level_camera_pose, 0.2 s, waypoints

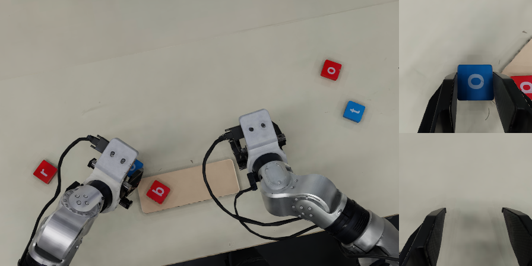R 89 967 252, -21 63 75, 94 -7 32, 55. L -118 965 182, 39 74 55, 82 -1 -57, 32. Camera 1013, 0 97 24, 100 0 0
R522742313479563575594493532055 L470741295539574555582499443032

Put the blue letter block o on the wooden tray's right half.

R531741319489560579598493519056 L477741294538574555583499444018
